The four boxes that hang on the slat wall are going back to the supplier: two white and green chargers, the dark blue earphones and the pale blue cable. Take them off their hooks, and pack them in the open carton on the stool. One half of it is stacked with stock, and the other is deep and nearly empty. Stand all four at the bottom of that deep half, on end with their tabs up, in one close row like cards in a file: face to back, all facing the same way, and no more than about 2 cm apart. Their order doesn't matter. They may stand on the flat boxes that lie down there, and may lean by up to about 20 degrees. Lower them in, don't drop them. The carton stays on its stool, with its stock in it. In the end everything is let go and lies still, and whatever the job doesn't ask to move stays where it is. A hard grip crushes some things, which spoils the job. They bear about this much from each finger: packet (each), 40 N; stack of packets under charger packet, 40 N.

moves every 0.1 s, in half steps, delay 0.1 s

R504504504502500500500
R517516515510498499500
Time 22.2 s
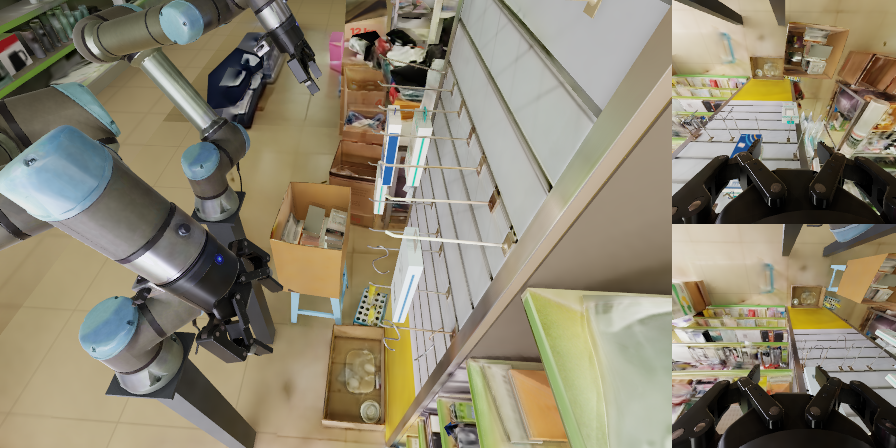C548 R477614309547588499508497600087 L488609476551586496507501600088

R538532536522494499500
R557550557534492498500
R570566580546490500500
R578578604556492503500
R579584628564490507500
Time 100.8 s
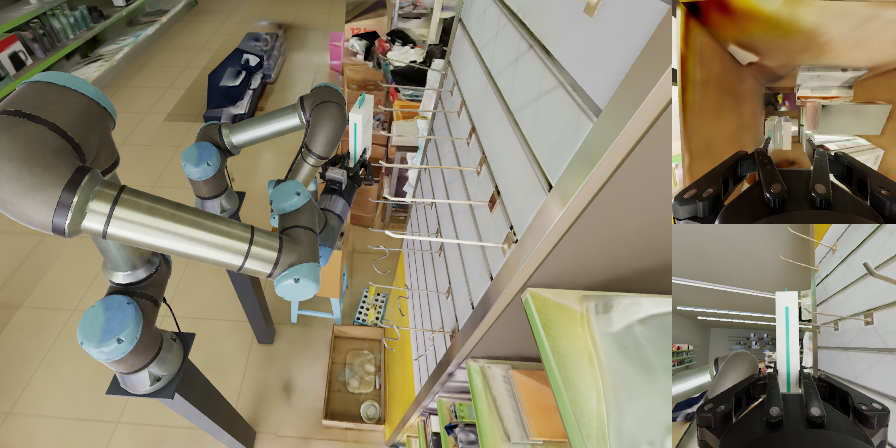C548 R514632435535483592593500464029 L470796503500600500515500599057

R484626501
R470650502500504500490
R452662501
R436662499500504500490
R426648498500504500490
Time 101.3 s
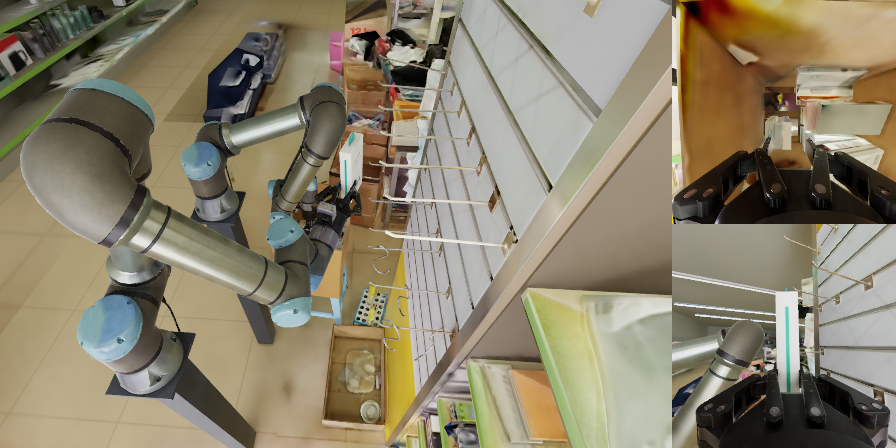C548 R507661435537483591593500462029 L470796503500600500515500599057

R420628496
R424602496500504500490
R436574495
R458544498
R482518499
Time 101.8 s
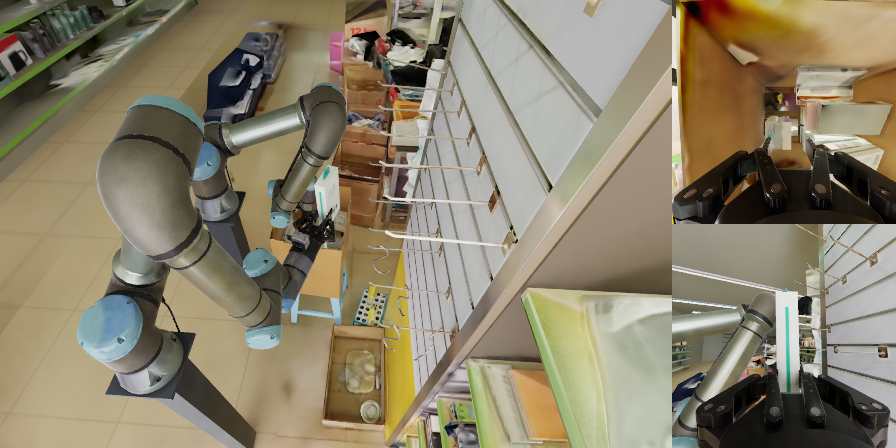C548 R490686434539483590592500460029 L470796503500600500515500599057

R496506500
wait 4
L502498500
L512488499500502500500
L528474501500506500500
L544458502500508498500
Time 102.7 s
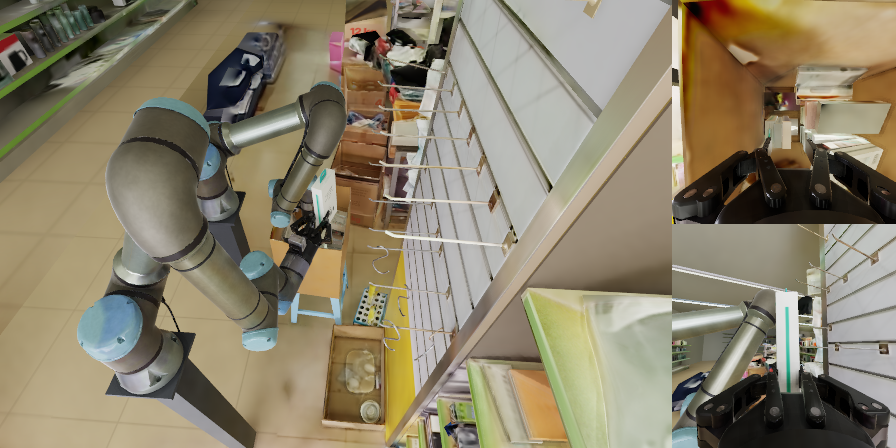C548 R489687434539483590592500460029 L472794504499600500516500599057

L556442503500510498500
L564426505500510500500
L568408504500512500500
L568392504500514500500
L564378505500516500500
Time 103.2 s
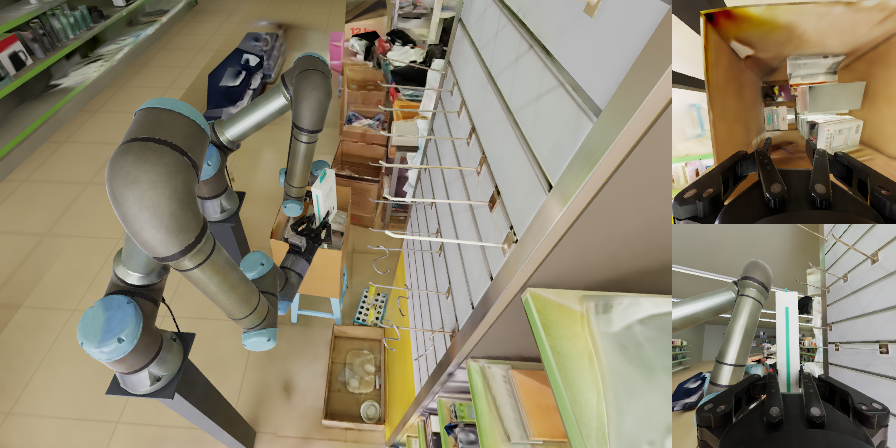C548 R489687434539483590592500460029 L486777504500600500525500597057

L560362507500516500500
L550350505500518500500
L538340506500518498500
L522336505500518500500
L506332504500518500500
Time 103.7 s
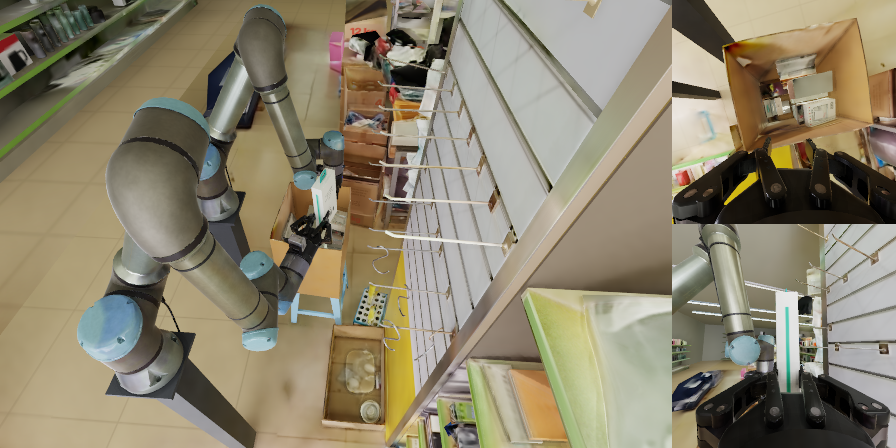C548 R489687434539483590592500460029 L496746506500600500537500593057

L492334502500518500500
L478338501500518498500
L464348502500516498500
L454360500500514500500
L448374501500514500500
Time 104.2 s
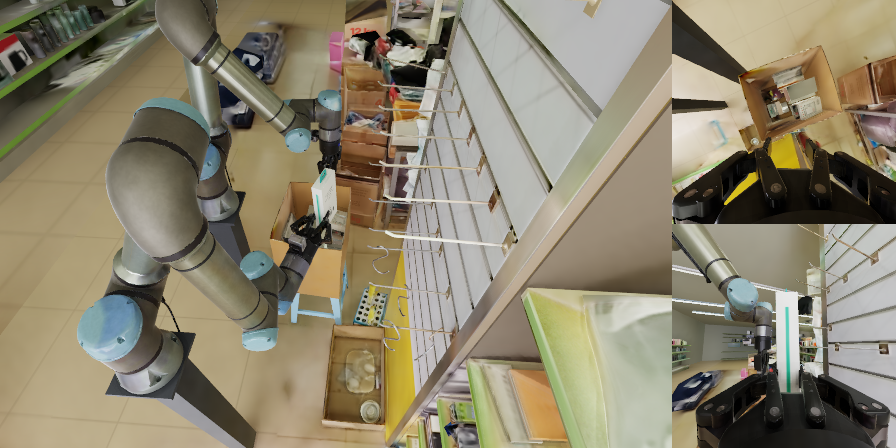C548 R489687434539483590592500460029 L492710506500600500549500587057

L448390499500512500500
L448408499500510500500
L456428498500508500500
L464448498500506500500
L478470499
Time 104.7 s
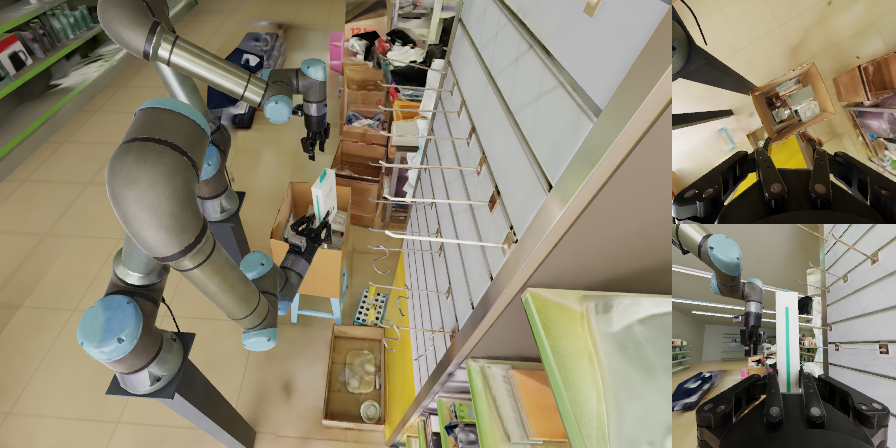C548 R489687434539483590592500460029 L480687506500600500557500582057

L490488501
hold
hold
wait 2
L507494490500508500500
L524478465500524500500
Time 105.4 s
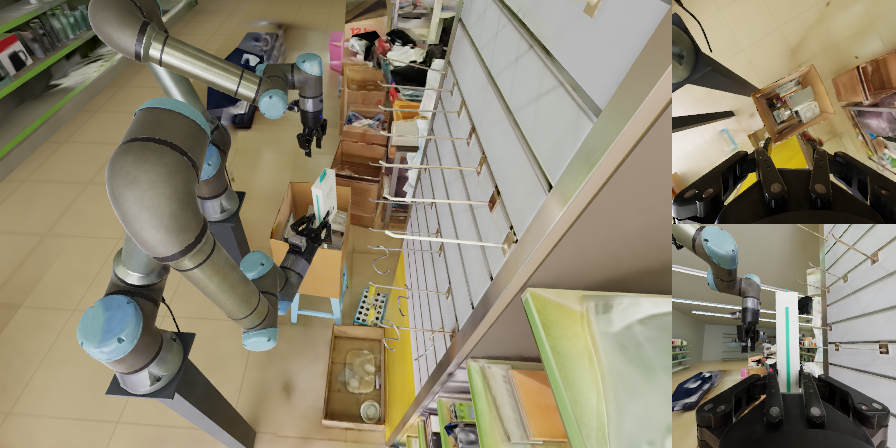C548 R489687434539483590592500460029 L479685506500600500558500582057

L548454425500548500500
L564430388500572500500
L568412354500590500500
L559400331500600500500
L542392316500604500500
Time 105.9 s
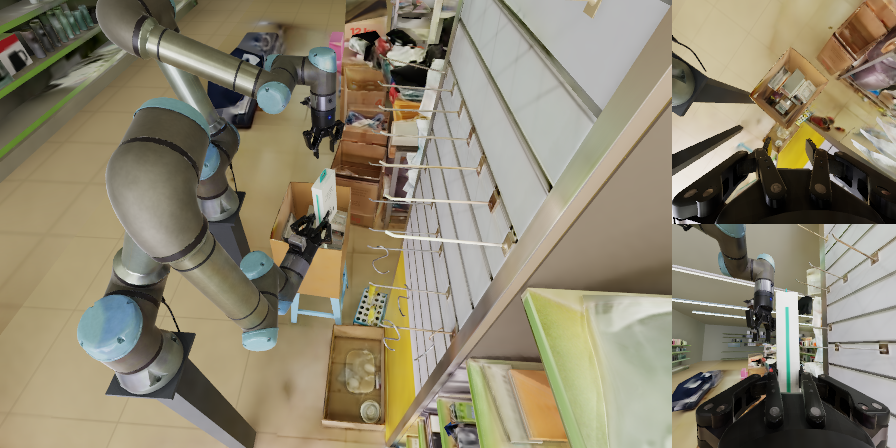C548 R489687434539483590592500460029 L492669480500600500592500538057

L520392315500604500500
L501398324500598500500
L486410349500586500500
L482428383500568500500
L484454427500542500500
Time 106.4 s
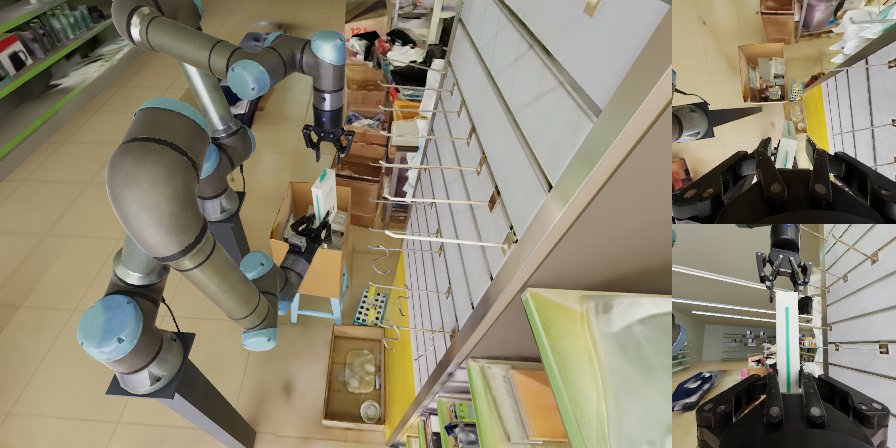C548 R489687434539483590592500460029 L493647443500600500594500467057

L492480468500518500500
L496496492
hold
hold
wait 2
L496512498500500498488
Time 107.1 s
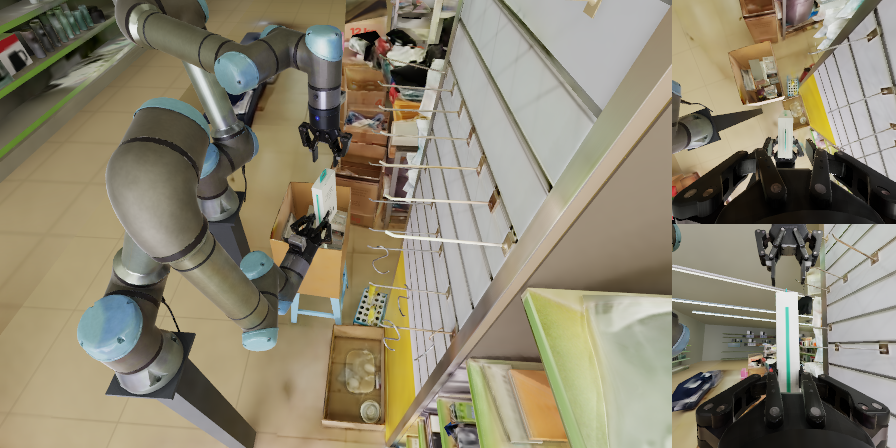C548 R489687434539483590592500460029 L492645439500600500592500460057

L494522496502500496488
L494528494502502496477
L494528494502502496488
L494528494502502496477
L496528496502500496488
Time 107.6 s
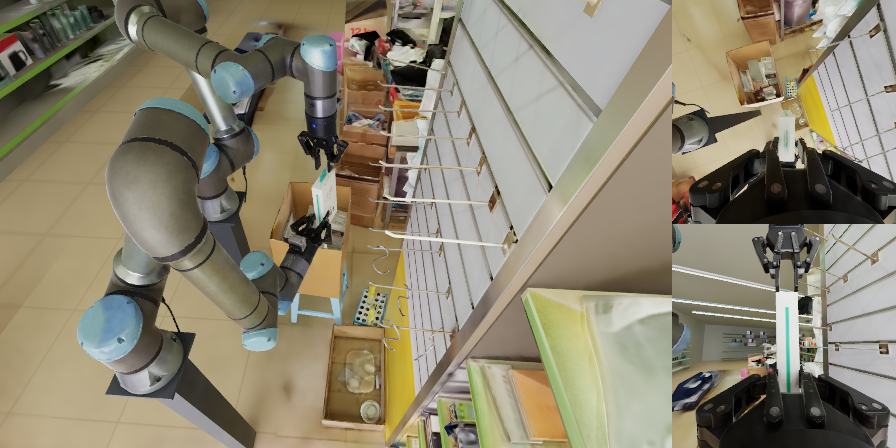C548 R489687434539483590592500460029 L490650438503600501591498459032

L498520496502500498489
L500520500500500500494
L500520498500500500494
L500522500500500500495
L500512500500500500486
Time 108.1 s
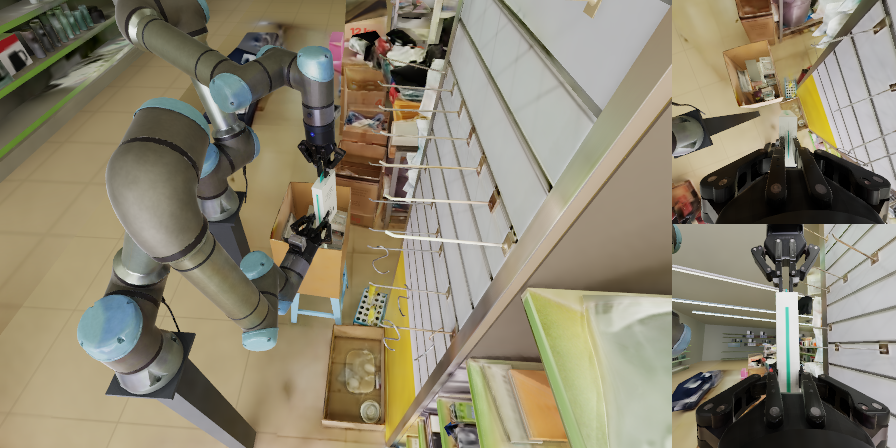C548 R489687434539483590592500460029 L490655438504600502591497459015

L500504500500500500486
L500502500500500500487
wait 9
L500500500
hold
R500498500500500500540
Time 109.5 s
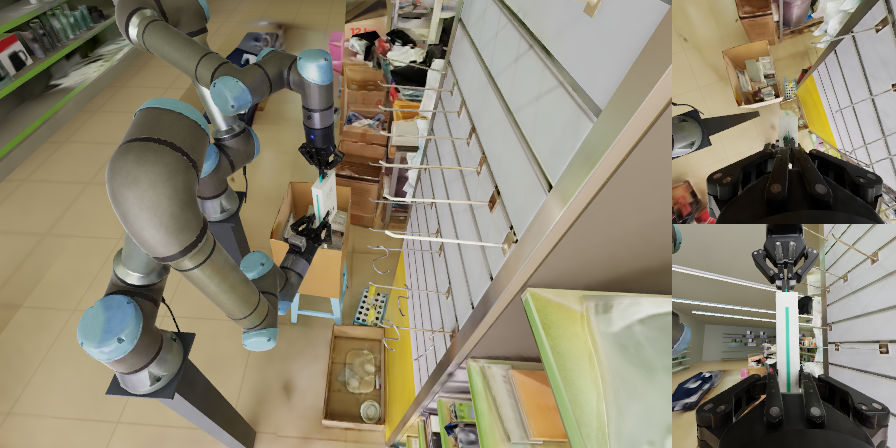C548 R489687434539483590592500460029 L490655438504600502591497459003

R500498498500500500540
R500498498500500500540 L500498500
R500498498500500502540
R496492494500500502529 L500488500
R493484488500500502516 L502480498
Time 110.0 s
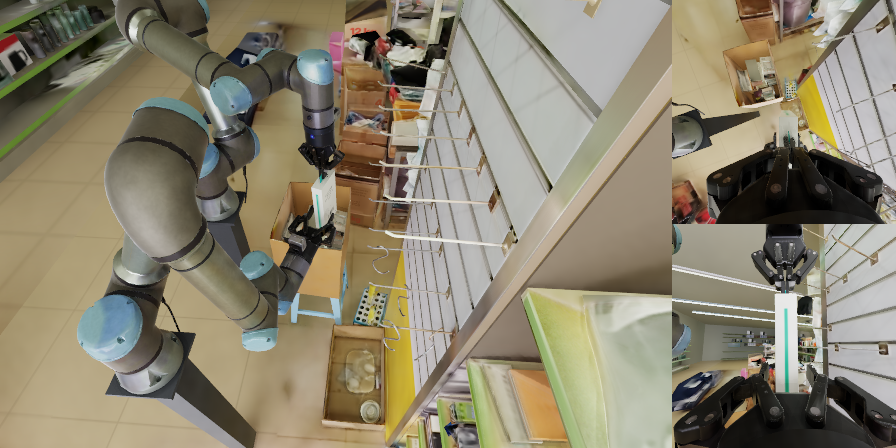C548 R489686434540483590592500460076 L490655438504600502591498459003

R493480482 L500472498
R493478482 L500470500
R491478482 L500468500
R491478482 L502466500
R495486488 L502478500
